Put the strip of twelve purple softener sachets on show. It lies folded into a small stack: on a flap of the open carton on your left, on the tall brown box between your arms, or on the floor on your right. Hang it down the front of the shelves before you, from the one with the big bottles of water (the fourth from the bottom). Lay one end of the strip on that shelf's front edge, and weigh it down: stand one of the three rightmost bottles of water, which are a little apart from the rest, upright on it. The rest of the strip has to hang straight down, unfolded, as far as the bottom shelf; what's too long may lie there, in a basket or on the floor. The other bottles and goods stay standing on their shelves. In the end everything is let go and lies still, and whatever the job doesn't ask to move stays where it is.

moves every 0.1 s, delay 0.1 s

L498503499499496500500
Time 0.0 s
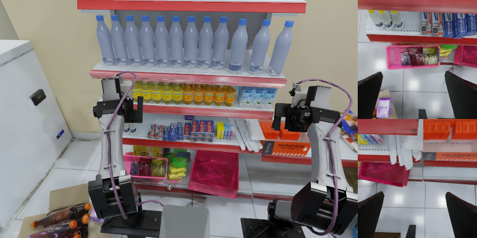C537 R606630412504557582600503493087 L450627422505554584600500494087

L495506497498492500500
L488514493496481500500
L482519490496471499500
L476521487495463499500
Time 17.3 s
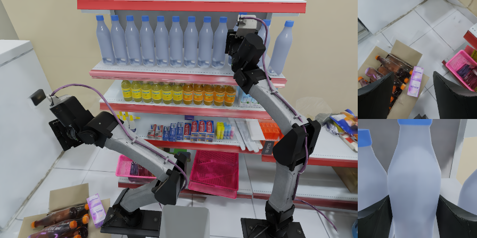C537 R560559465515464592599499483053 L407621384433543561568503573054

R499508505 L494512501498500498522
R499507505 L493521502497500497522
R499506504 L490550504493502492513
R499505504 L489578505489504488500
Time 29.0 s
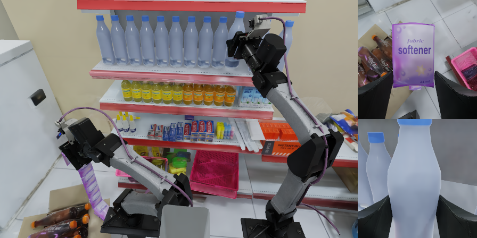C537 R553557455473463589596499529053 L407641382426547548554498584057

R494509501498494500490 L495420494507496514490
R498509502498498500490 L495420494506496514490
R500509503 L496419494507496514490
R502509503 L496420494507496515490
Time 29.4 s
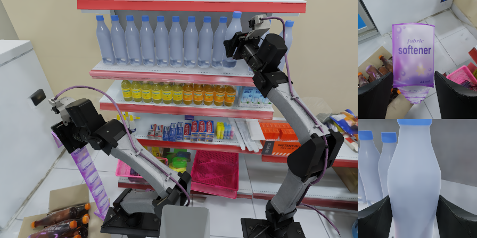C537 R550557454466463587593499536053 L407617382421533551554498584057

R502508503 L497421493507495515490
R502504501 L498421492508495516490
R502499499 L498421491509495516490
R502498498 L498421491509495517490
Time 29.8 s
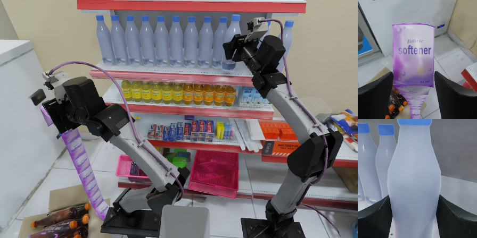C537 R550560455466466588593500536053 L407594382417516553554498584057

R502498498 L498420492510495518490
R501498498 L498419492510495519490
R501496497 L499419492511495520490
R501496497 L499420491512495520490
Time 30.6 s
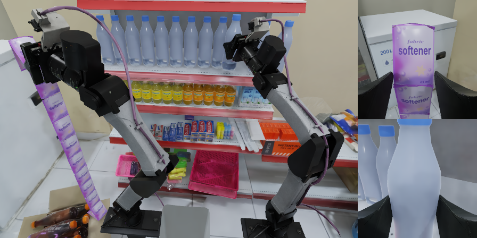C537 R550560455466465587593500536053 L407547382419473552553501585057

L503434490511496516490
L502450490509496512490
L500464491507496509490
L500478492505496505490
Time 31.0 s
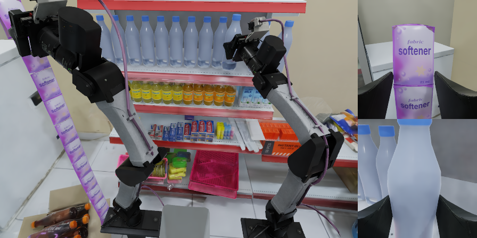C537 R550560455466465587593500536053 L408528381424456548553502585057

L502484492505496504490
L503488491504496503490
L503490490504496503490
L502490489504496503490
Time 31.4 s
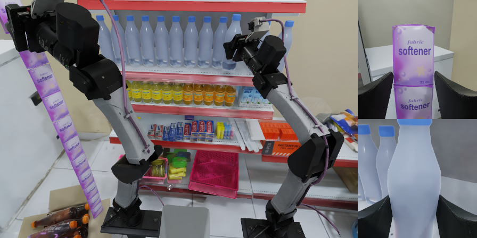C537 R550560455466465587593500536053 L407527382425455549554502584057

L501491491504496502490
L499495493502496501490
L501494493502497501490
L503495494
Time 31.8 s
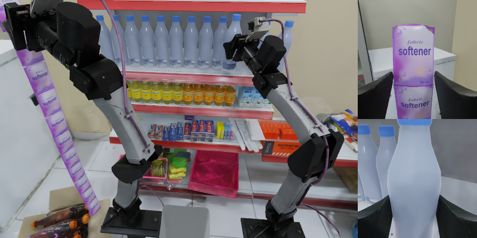C537 R550560455466465587593500536053 L407525380425452546552501586057

L502498498
hold
hold
hold
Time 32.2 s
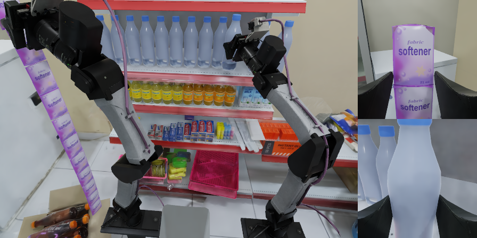C537 R550560455466465587593500536053 L408524379425451544550500586057

hold
hold
hold
hold
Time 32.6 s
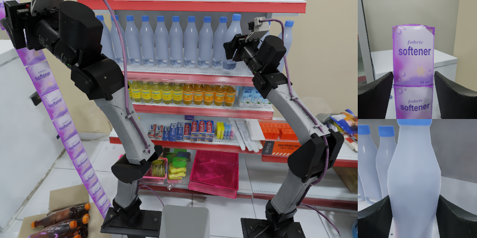C537 R550560455466465587593500536053 L408524379425451544550500586057

hold
hold
hold
hold
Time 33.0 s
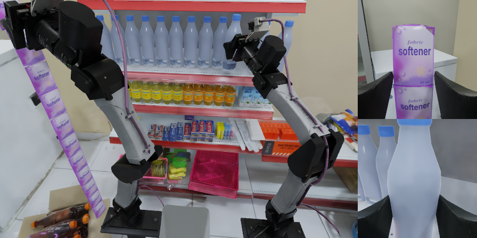C537 R550560455466465587593500536053 L408524379425451544550500586057

hold
hold
hold
hold
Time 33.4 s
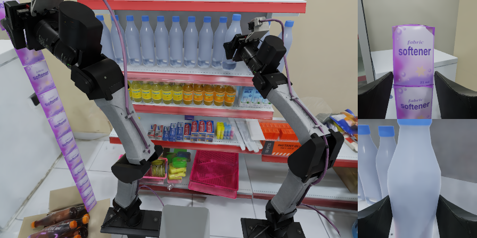C537 R550560455466465587593500536053 L408524379425451544550500586057

hold
hold
hold
hold
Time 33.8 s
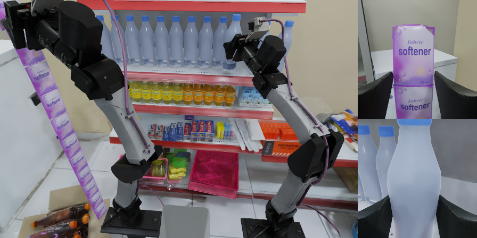C537 R550560455466465587593500536053 L408524379425451544550500586057

hold
hold
hold
hold
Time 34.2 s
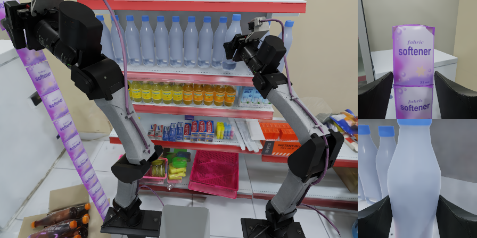C537 R550560455466465587593500536053 L408524379425451544550500586057

hold
hold
hold
hold
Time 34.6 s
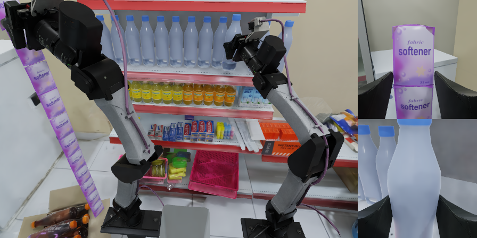C537 R550560455466465587593500536053 L408524379425451544550500586057

hold
hold
hold
hold
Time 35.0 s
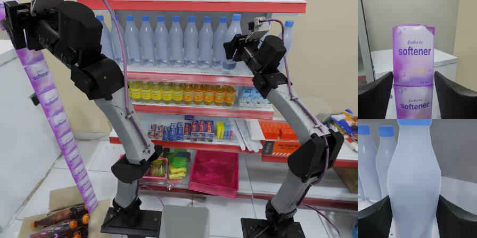C537 R550560455466465587593500536053 L408524379425451544550500586057

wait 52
L501500501500501500490
L503499503501502501490
L506500507501505501490
L507499511502507502490
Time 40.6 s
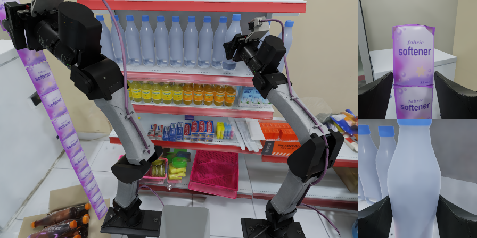C537 R550560455466465587593500536053 L408525380425452545552500586057

L512499516502510503490
L518497518503512504490
L524497520504515504490
L525498523504517504490
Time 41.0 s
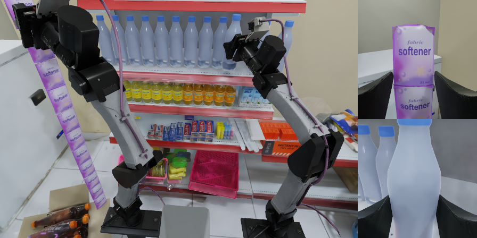C537 R550560455466465587593500536053 L411525388433449555563500577057

L529502526504519503490
L532505529503521502490
L535508529502522501490
L536508528502522501490
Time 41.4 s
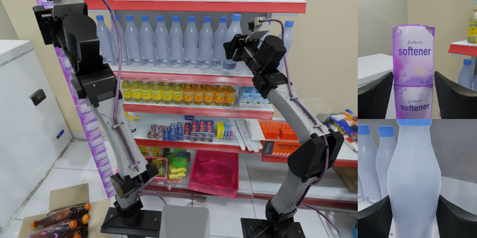C537 R550560455466465587593500536053 L422526399451445568581500558057

L539509525502522501490
L541510524501522501490
L543511519501521501490
L543511516501521501490
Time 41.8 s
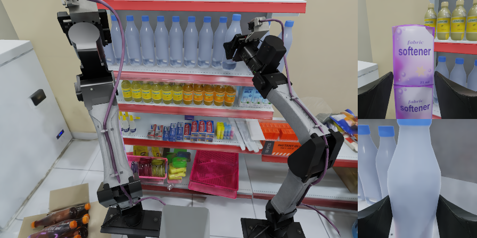C537 R550560455466465587593500536053 L437531410474444579595500532057

L544511512500520500490
L545511510500520500490
L545513507500518500490
L543515505500516500490
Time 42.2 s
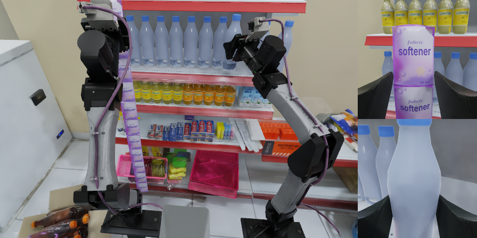C537 R550560455466465587593500536053 L454536416496445583600501505057

L540518503499514500490
L537519500499511500490
L536520498499510500490
L534521497499508500490
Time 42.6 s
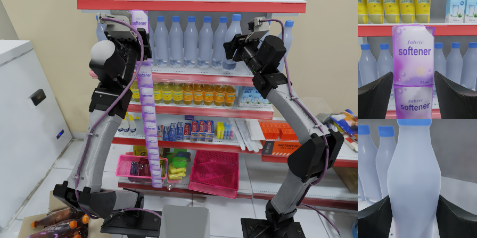C537 R550560455466465587593500536053 L471543418514447584599500484057

L532522497498507501490
L532523497498507501490
L531524500498505501490
L531525502497505501490
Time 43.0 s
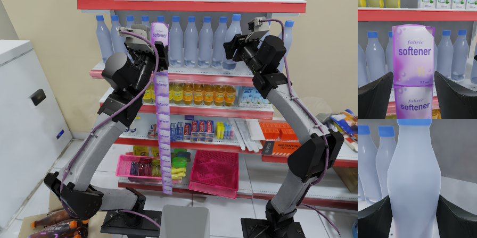C537 R550560455466465587593500536053 L486552417526450582596500470057

L527526506496502502490
L525526508496500502490
L523527513495497502490
L522530516493495503490
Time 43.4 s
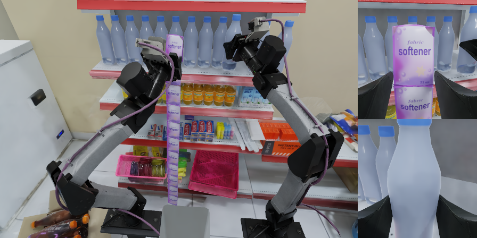C537 R550560455466465587593500536053 L496561419531454583594500465057

L520531520492494503490
L518530521492493503490
L514524524492492503490
L512520527491492503490
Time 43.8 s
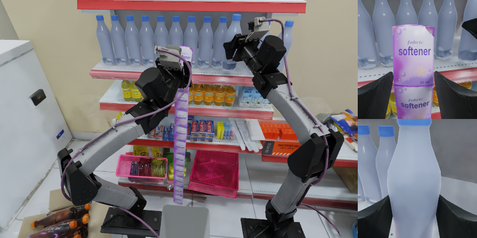C537 R550560455466465587593500536053 L504572425528463589595501470057

L508513529491492502490
L505503529491492500490
L499489523495493497490
L494481518498493494490
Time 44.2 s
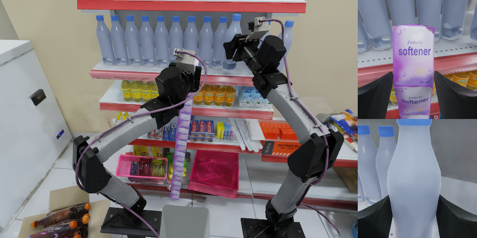C537 R550560455466465587593500536053 L511583435524479595597507477057

L493479511500495494490
L493481507500496494490
L493483504501498495490
L493483502502498495490
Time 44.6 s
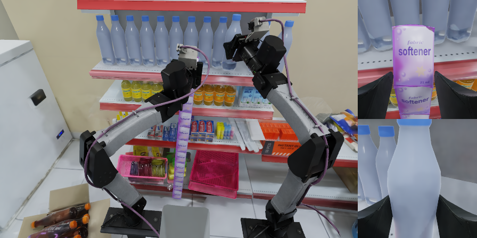C537 R550560455466465587593500536053 L511583439519482597598505481057

L493483501502499496490
L494483501503499496490
L494483501503499496490
L494483501503499496490
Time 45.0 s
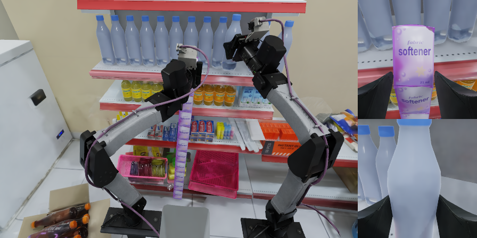C537 R550560455467465587593500536053 L510583440519483597598504482057

L496484500503500496490
L498489499502500497490
L499495499
hold
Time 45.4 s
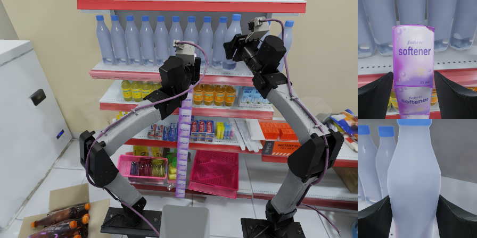C537 R550560455467465587593500536053 L509579440517480597599502483057

hold
hold
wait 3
L501500505497500501490
L503500509495500501490
